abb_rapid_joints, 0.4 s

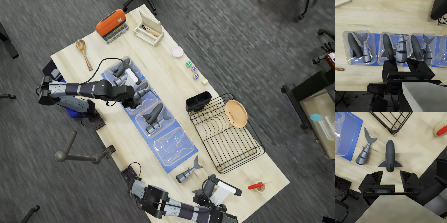R joints -52 114 99 -72 -15 -82, 282 -523 109, 24 13 -96, 51 -86 1, 75. L joints -32 68 56 -54 -15 -29, 261 141 150, 47 1 -89, 2 -100 0, 47. Camera 180 -306 1258, 16 24 -96, 82 -57 0
T_ROB_R: MoveAbsJ [-51.7,113.8,98.6,-71.9,-15.2,-81.8], vmax, fine, tool0;
T_ROB_R: g_MoveTo 75.4;
T_ROB_L: MoveAbsJ [-31.8,68.0,56.3,-54.3,-14.6,-29.2], vmax, fine, tool0;
T_ROB_L: g_MoveTo 46.9;

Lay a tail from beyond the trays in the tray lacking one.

T_ROB_R: MoveAbsJ [-50.8,116.0,87.4,-59.1,-14.7,-80.5], vmax, fine, tool0;
T_ROB_R: g_MoveTo 76.4;
T_ROB_L: MoveAbsJ [-31.8,68.6,48.0,-51.2,-11.1,-29.7], vmax, fine, tool0;
T_ROB_L: g_MoveTo 2.9;
